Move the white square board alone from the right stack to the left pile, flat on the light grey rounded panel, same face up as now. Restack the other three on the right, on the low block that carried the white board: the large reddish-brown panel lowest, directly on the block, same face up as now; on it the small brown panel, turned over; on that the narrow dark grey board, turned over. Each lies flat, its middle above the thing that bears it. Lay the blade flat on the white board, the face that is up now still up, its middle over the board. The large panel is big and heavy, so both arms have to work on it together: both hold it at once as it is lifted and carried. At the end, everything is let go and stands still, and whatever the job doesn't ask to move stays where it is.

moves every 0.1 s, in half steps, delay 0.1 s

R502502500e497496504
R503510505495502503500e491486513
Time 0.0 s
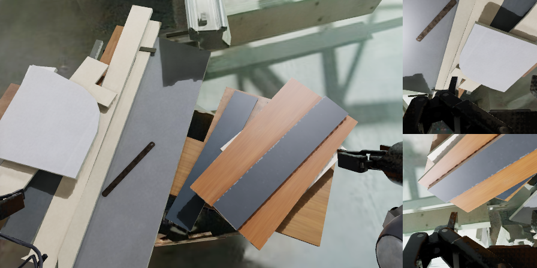C566 R580641301493587548401498490088e579597152 L400641281496587549401501489088e428601132

R508520510488502508500e480470529
R513530515483504511500e470452549
R518534520481504514500e465444562
R518542522478504516500e464442576
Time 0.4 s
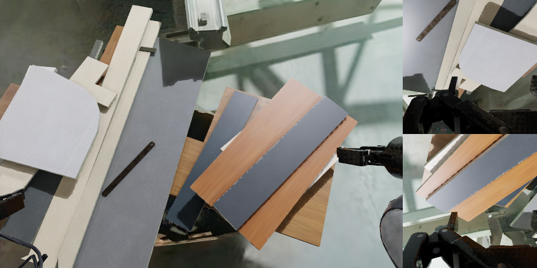C566 R583647303488591539401489494088e575590160 L400641281496587549401501489088e428601132

R521550529477506522500e467438593
R523554535478508528500e471438610
R527560538479508532500e481442623
R530562543483510535500e495450632
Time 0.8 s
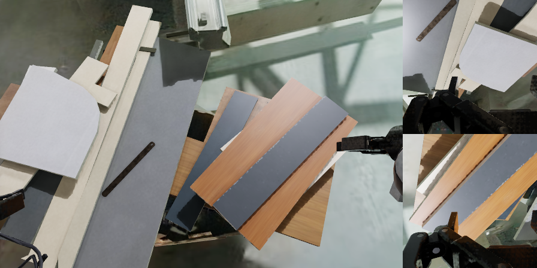C566 R587658309474593526404472502088e571580177 L400641281496587549401501489088e428601132

R531566547486512540500e513460637
R537570550491514543500e531472639
R544570554495516544500e547486638
R549570557499520543500e561500631
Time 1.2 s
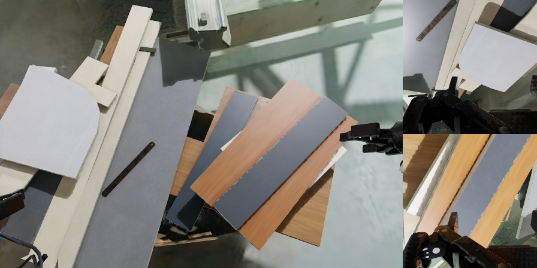C566 R596675319447581523420443517088e577573208 L400641281496587549401501489088e428601132

R554568556505522544500e575512622
R561568553510524541500e584524607
R568568549513524537500e589534592
R568564545514526533500e591542576
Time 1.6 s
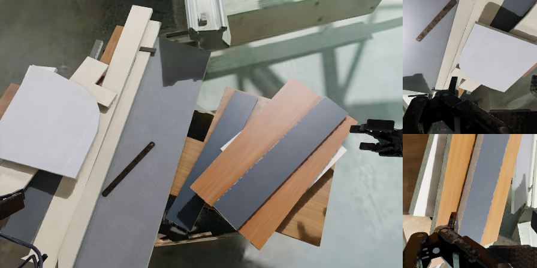C566 R608690330430561538445421526088e593577230 L400641281496587549401501489088e428601132

R568558538516526532500e590546557
R563554531515526526500e581546543
R556546526514522521500e569544533
R547538520511518515500e555538521
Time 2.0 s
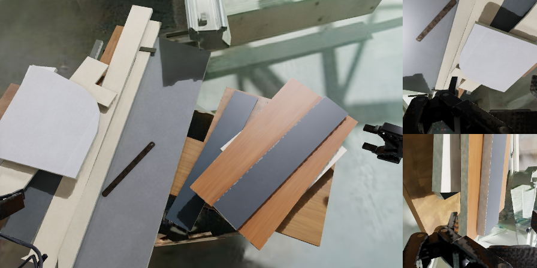C566 R622702336429542557467409526088e609585241 L400641281496587549401501489088e428601132

R536526514508514512500e540528512
R519514508505508507500e524516505
R505502505e508504502
hold
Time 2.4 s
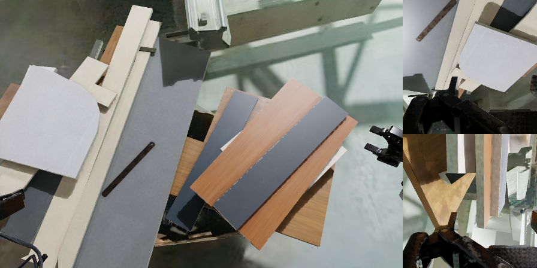C566 R627706337431536563474407525088e616590244 L400641281496587549401501489088e428601132

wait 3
L502502500e500496502
L505508503494502499500e500486512
L513516509489506496500e499472526
L519522516483510492500e497454542
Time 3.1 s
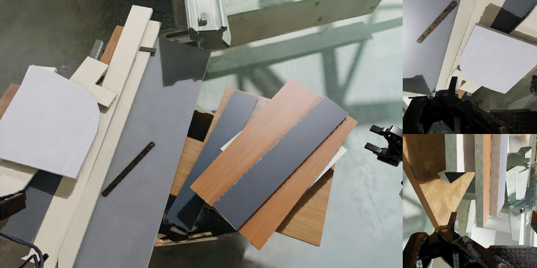C566 R627705338431536563474407525088e616590244 L401643281498589545400502491088e427598135

L525526519482512490500e497446555
L532532521478514489500e497442565
L540538525474518487500e496438581
L549544530471520484500e494432599
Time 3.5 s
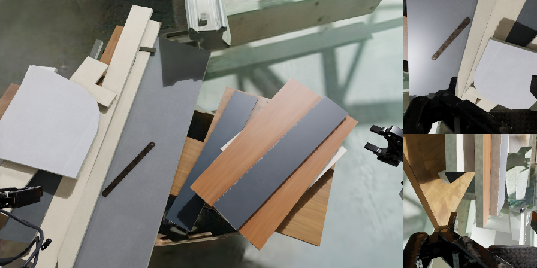C566 R627705338431536563474407525088e616590244 L408651285509595530400509501088e426587148

L557550532470522479500e494436611
L565554534470522476500e493444621
L572558535471524472500e493452631
L580562537472526470500e493462642
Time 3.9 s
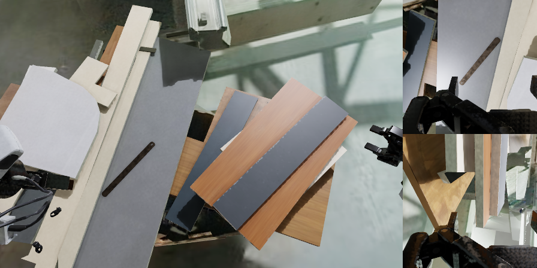C566 R627705338431536563474407525088e616590244 L421663291529596505405528513088e425576172

L588564537470524465500e492474649
L595564536473524462500e491488653
L597566536476524460500e491504653
L601568533478520459500e491518651
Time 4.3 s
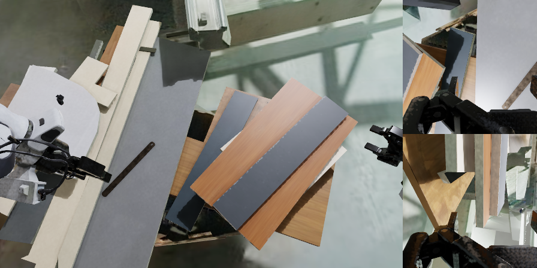C566 R627705338431536563474407525088e616590244 L441678297552583479420555521088e423573203

L602566531479518455500e492532647
L598564528481514453500e492546639
L592560527483512454500e492556629
L591556523487508454500e494564617
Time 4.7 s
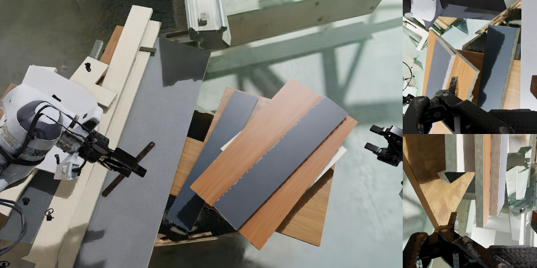C566 R627705338431536563474407525088e616590244 L460690302570561463442579519088e422580229

L585552522488504457500e495568603
L576548520490502459500e496570589
L568542518493500464500e496570577
L558538516494498468500e497564565
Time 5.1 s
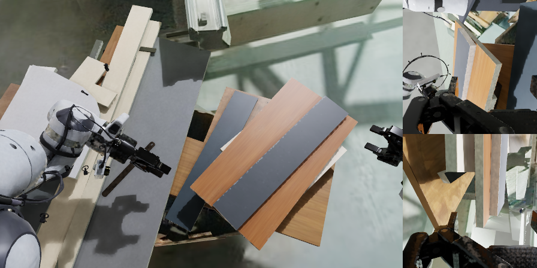C566 R627705338431536563474407525088e616590244 L480703306585530457472595513088e421595251

L547530512495496473500e498556551
L537522510495496476500e498548538
L525516509497496483500e498536528
L513508505500498492500e499520514
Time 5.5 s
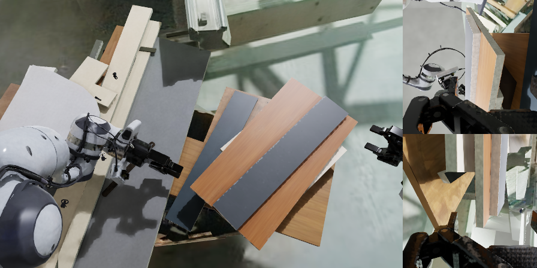C566 R627705338431536563474407525088e616590244 L488708307590514459489599509088e421605260

L504502503e499506504
hold
hold
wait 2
R495506503500500500475 L507504497500500500462
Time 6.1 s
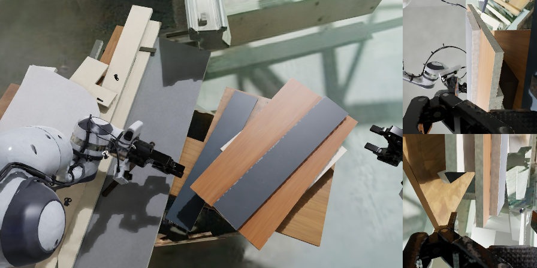C566 R627705338431536563474407525088e616590244 L488709308590514459489599509088e421606261

R490510508500500500475 L511508494500500500462
R480520518500502498470 L527516489500500500465
R474526525500502498480 L538520485500500500475
R467530530500500500490 L547520481500500500484
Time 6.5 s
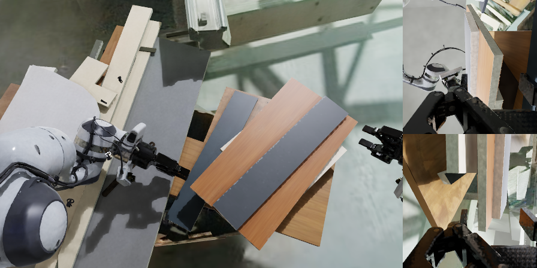C566 R624708340431536563474407524061e616591246 L492710306590513459490599509061e422607261

R467530532 L547516479500500500493
R474524529 L541512482
R477516524 L533508486
R487506514 L518504493
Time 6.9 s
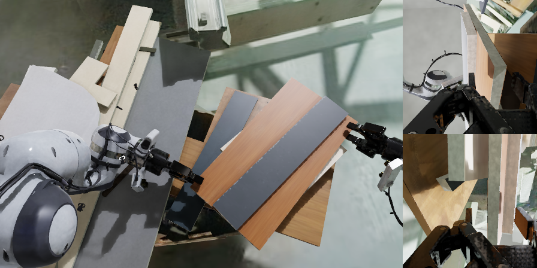C566 R617714347431535563474406524056e617594250 L502713302590513458490599509050e425607262

R496504507 L509502498
R500504502498500498460 L502502498500498500460
R498504502498500498460 L505502497500498500460
R498502502500500500460 L505502497502500500460
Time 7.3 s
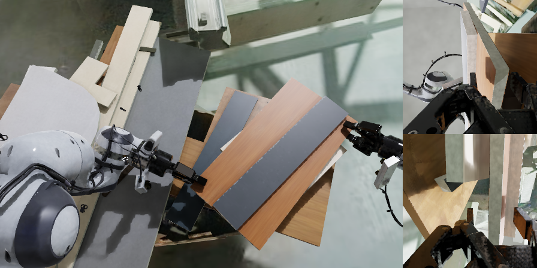C566 R616714348431536563474407524043e616594251 L503714301590513459490599509037e426607262

R500500500500500500460 L502500500502500500463
R502500498500502500467 L502500500500500500473
R502504498498502498476 L500502500500500500482
R502504498498502498477 L500502500500500500483
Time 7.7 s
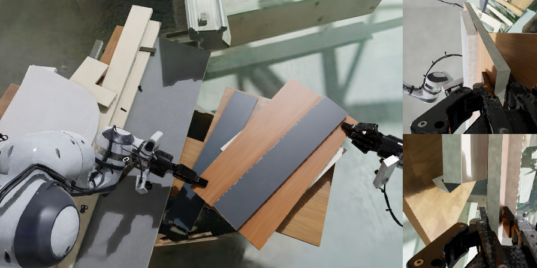C566 R616714348431535563474406523024e616594251 L503713301590513459490599509017e426607262

R502504498498500498477 L500502500500500502483
R502498498 L500496500
R502490498 L500488500
R502476498 L500474500
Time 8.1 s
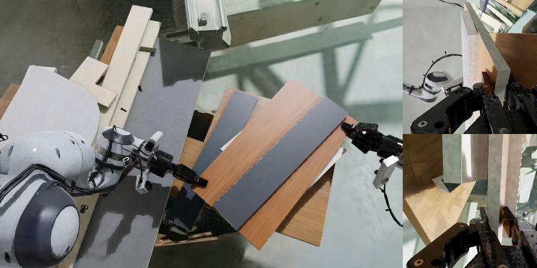C566 R616714348431535563474406523024e616594250 L503713301590513459490599508017e426606261

R502462498 L500460500
R502452500 L500452502
R502452500 L500452502
R502470498 L500470502
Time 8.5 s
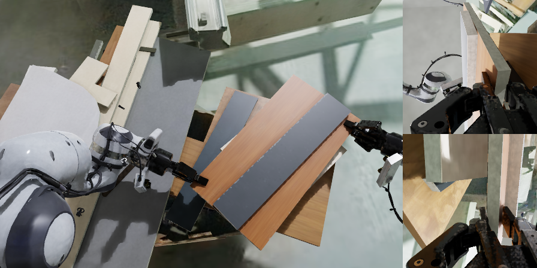C566 R616708348431536563473407524024e614591249 L503707301590514458489599509018e426603259

R502482498 L500482502
R502490500 L502490502
R502490500 L502490502
R502490500 L501490504
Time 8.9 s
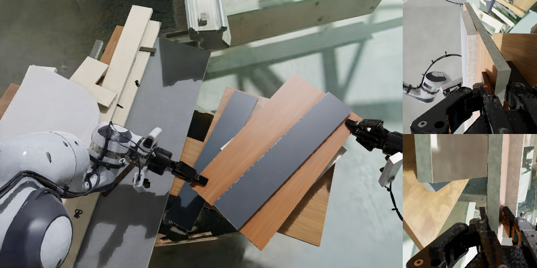C566 R616707348431536563473407524024e613590248 L503706301590514458489599509018e426602258

R502492500 L500492502
L498494502
L498494502
L498494502
L498494502
L498496502
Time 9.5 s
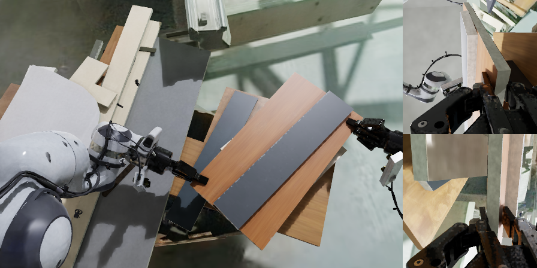C566 R616706348431536563473407524024e612590247 L503705301590514458489599509018e426601258

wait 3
R493502503 L494498499
R488502508496498497490 L490498498498498498490
R472502517496496497490 L480498496498496498490
R463502523496494497490 L473498494498494498490
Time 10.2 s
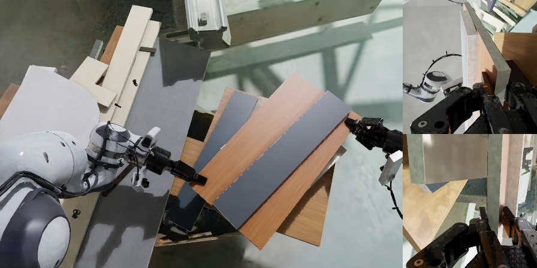C566 R613705349430537561472407525024e611590248 L501705301591512460490599508018e425601257

R451504529496492497490 L465498493498494498490
R446506532497492495490 L463498492498494498490
R444508535497490495490 L463498492498492498490
R442508535497490495490 L463496490498492498490
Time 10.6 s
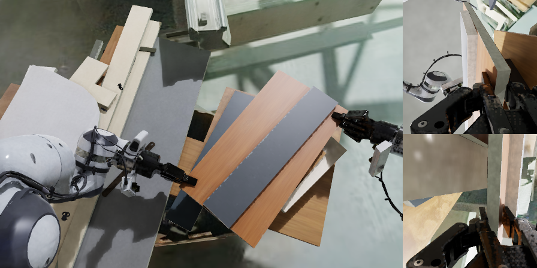C566 R602705355427540556469408525024e608590251 L493705300593511465491599506018e421600256

R442510535497490495490 L466494489498494498490
R444510533497490495490 L466494489498494498490
R442510535497490495490 L466494489498494498490
R440510535497490495490 L466494487498494498490
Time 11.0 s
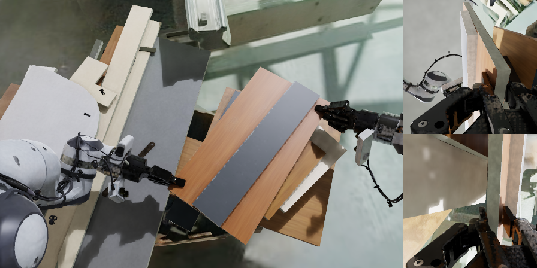C566 R590706362424542549466409524025e605591255 L485705299595510471491600503018e418598254

R442510535497492495490 L468494487498494498490
R442510535497492495490 L470494488499496496490
R442510535497492495490 L470494488501496496490
R439510537497490495490 L470494488500496498490
